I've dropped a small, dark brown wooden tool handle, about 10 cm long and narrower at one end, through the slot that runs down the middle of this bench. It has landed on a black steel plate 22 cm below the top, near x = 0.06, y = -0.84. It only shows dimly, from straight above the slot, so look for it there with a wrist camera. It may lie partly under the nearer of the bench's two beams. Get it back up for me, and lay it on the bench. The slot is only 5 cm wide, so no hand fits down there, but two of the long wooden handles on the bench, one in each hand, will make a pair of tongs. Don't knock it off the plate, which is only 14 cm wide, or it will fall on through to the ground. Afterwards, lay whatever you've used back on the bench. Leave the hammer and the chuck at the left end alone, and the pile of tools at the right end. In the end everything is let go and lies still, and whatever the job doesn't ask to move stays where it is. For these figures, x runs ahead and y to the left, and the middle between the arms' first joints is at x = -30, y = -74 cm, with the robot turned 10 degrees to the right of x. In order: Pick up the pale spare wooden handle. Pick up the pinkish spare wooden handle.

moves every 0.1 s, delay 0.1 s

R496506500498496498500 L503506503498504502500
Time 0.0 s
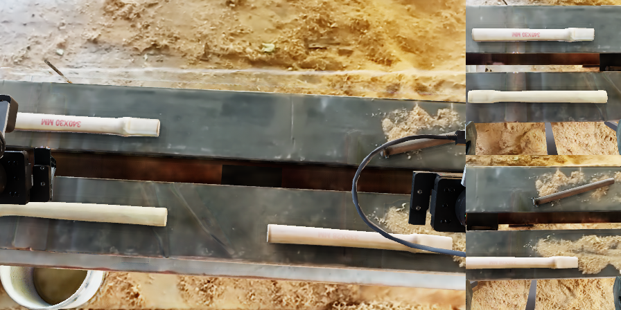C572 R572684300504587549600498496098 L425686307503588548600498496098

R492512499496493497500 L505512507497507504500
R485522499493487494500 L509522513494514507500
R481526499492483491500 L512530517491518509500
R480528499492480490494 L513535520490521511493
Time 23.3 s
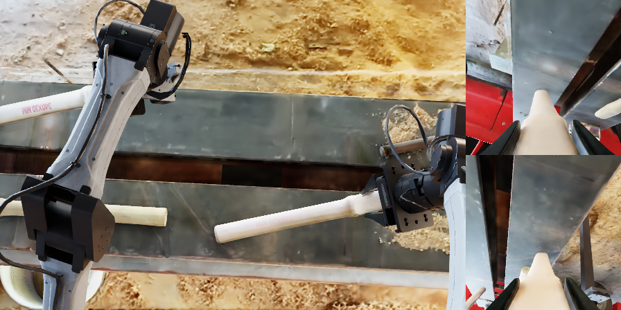C572 R552721303456589506520517404031 L443723350447583517514528405035

R497495501
R498499501
hold
R501501501
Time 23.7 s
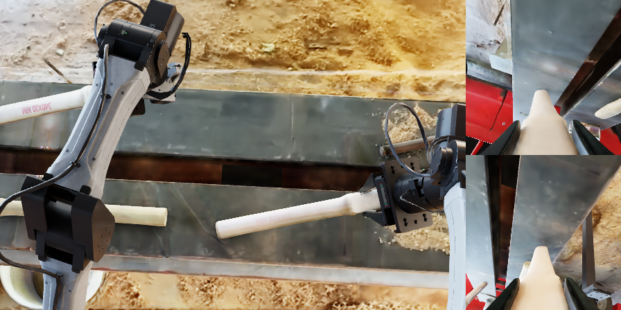C572 R551718303454589508521520404031 L443723350447583517514528405035

R501501501
R501501501
R501501501
R501501501
R501501501
R501501501
R501501501
R501501501500500500490 L500500500500501500490
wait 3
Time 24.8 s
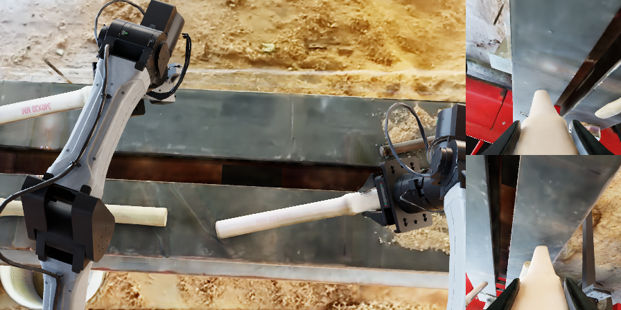C572 R551718303454589508521520404031 L443723350446583517514528405035

L501498500
R501496502504496499490 L503489497501502498490
R501491504508491499490 L506481494502503497490
R502482506516483498490 L510466487504505493490
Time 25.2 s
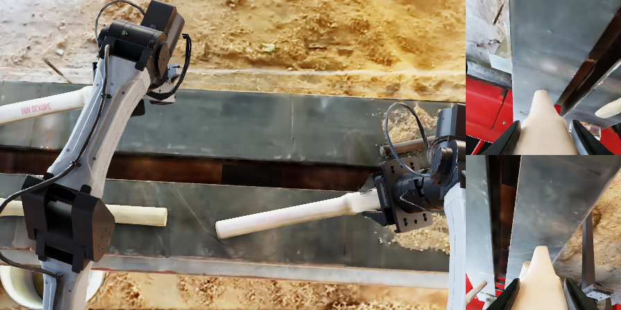C572 R551718303454589509522521405031 L443724350446583516513528405035

R502473508522476497490 L513451481506507490490
R500468507526472496490 L516443476507508487490
R499464506529470496490 L518442474507509486490
R498463503529469496490 L518453473505510486490
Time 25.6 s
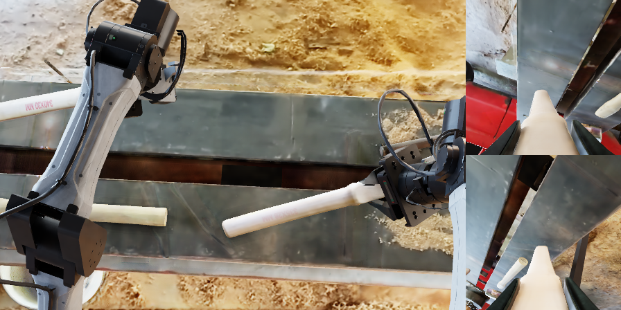C572 R551712307456588517544538418031 L445713346455586523511531406035

R496463502529468496490 L519464474503510485490
R495466502529467496490 L519471476501510484490
R494467502529467495490 L520473478502510483490
R493469501529467494490 L520473478502510482490
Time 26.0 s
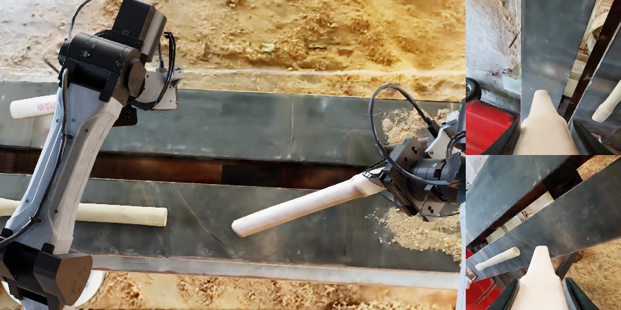C572 R551702308454585526568553449031 L450702339469591529508533406035

R492470502529467493490 L520472478503509482490
R492472501529467493490 L520470478504509481490
R491473500529467492490 L519471478503509481490
R491474499529466492490 L519473477503509480490
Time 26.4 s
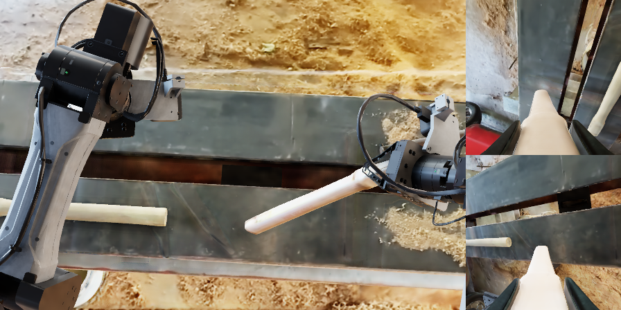C572 R549695309451581532581556483031 L454697333484594531506532406035

R490475498529466491490 L518474479503509480490
R489475498530466491490 L518475480503509480490
R489476497530466490490 L519475481503510479490
R488477496530466490490 L520478481502510479490
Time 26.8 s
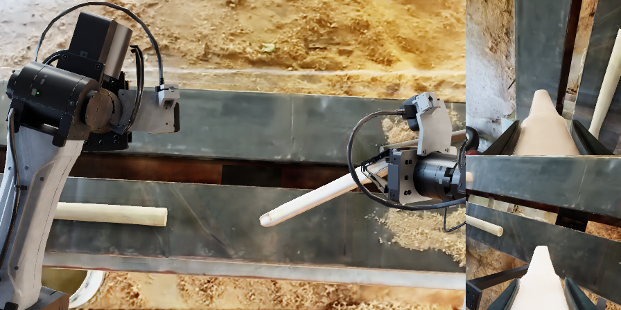C572 R547690309448578535585547523031 L457691327501595532505532405035

R488477495529466489490 L521479481501510479490
R487481494528465489490 L522479482501510479490
R487484494528465488490 L523478482502510478490
R487491493526464487490 L523479482501510477490
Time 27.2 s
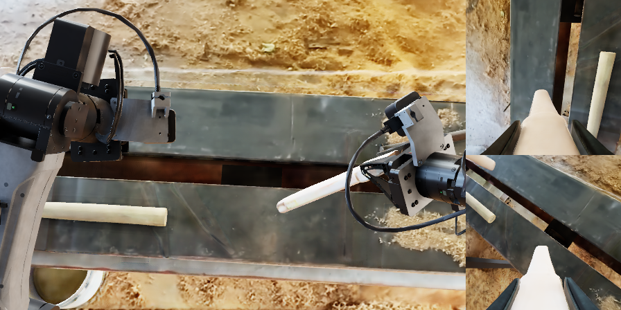C572 R545685308445575538574523563031 L461687321520594529503529404035

R486495493525463487490 L524479482501511477490
R487499493524463486490 L524482485500511477490
R488502494523463486490 L525486486499512477490
R490505494520465487490 L523492488497511478490
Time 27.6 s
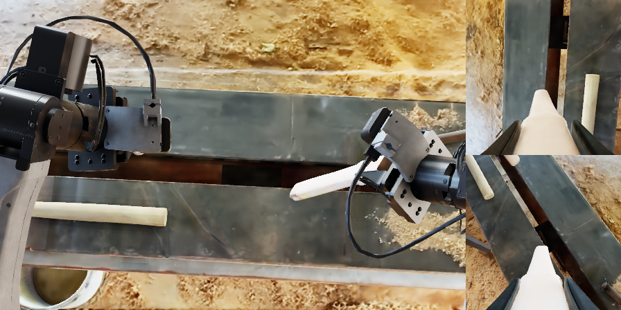C572 R543685306444575535553500585031 L464685317534591525502526403035

R492509495518467487490 L522494491497510480490
R494510496514473489490 L520494493498509482490
R496512497511477490490 L519493495499508484490
R498512498507483492490 L516493497500507486490
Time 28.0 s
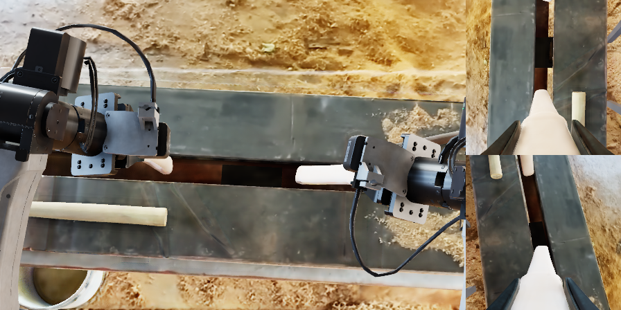C572 R541686304443576531519475595031 L468688314548587515498517402035

R498513498504487494490 L515492499501506487490
R498512498501492497490 L513491500501505489490
R498511499498495499490 L512490501502504490490
R499509499498497500490 L511490501502503490490
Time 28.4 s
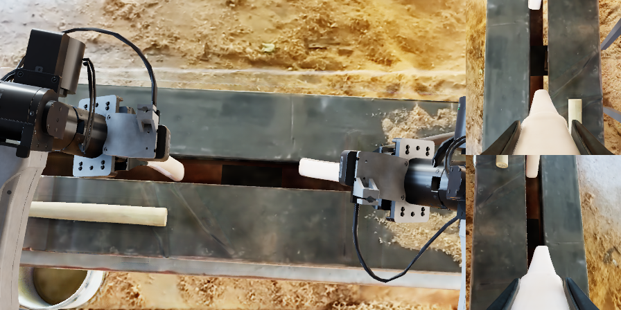C572 R541687304444577530506468594031 L469689314551585512496516401035

R499508500497498500490 L511490501502503491490
R499507500497499500490 L511491501502502491490
R499507500497499500490 L510491501502502492490
R499506500 L508493501501502494490
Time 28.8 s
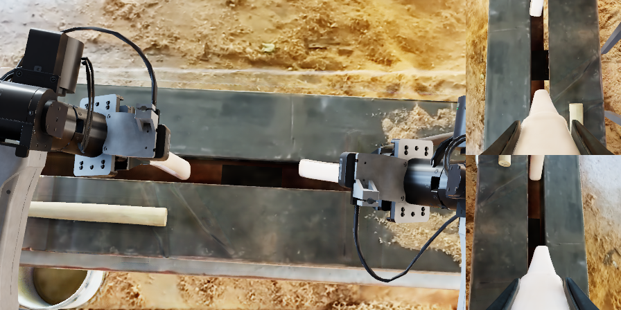C572 R541688303444578529504468595031 L470688314555583511495517401035

R499505499 L505494500501501496490
R499503499 L503496500
L501497500
hold
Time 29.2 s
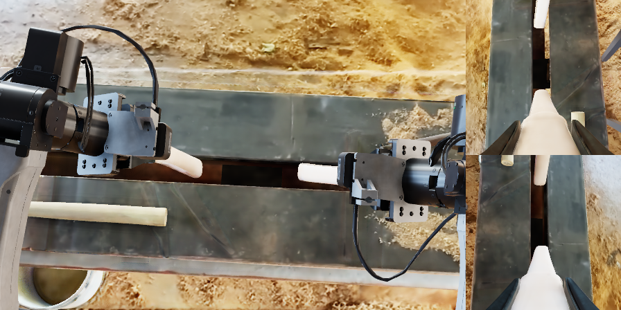C572 R540689303444578527503470595031 L472687314559580511495517402035

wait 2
R500503502 L500502502
R500506503499501500490 L500505504
R500511506498501500490 L500510505
R501513509498501500490 L500516506498500500490
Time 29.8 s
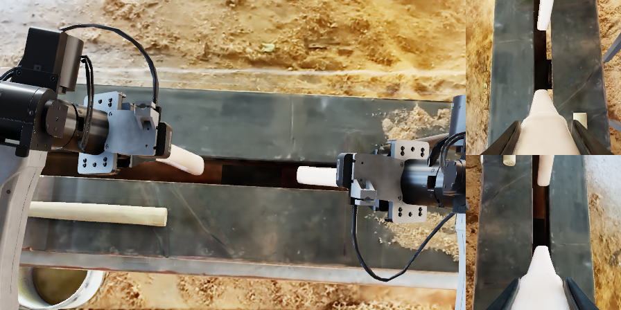C572 R540690303444579526503471596031 L472687315559580512495518402035

R501515512498501500490 L500520505
R502516512498501500490 L500520505497500500490
R502516513498501501490 L500522506
R502516513498501501490 L501522507498500500490
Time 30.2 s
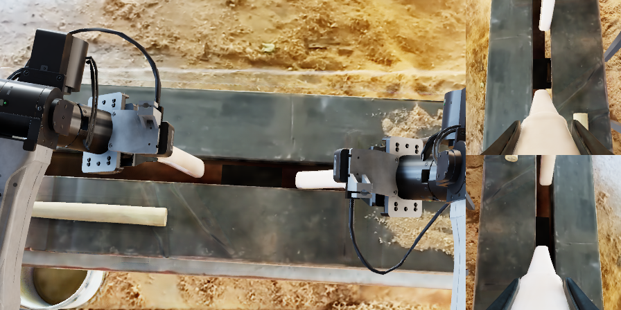C572 R540695305444580523503475597031 L472692316559580510495516401035

R503518515498501501490 L502525509497500500490
R503520516497501501490 L503526511
R504523519496501501490 L504530513496500500490
R505525521496501500490 L505534514495500500490
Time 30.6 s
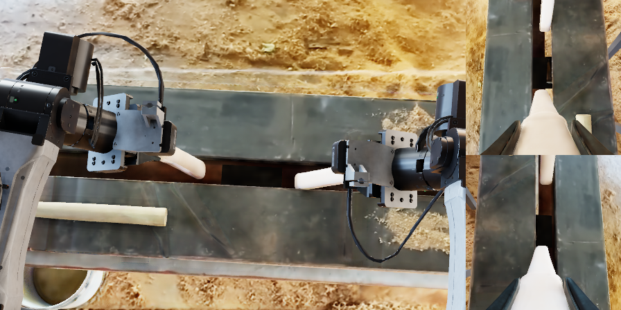C572 R541702309443580519503479598031 L472698318559580509495515401035

R506527521496501500490 L506537514495500500490
R506528520496501500490 L507538514496501500490
R507528519495502501490 L508538513496501501490
R507529519495502501490 L508538512496501500490
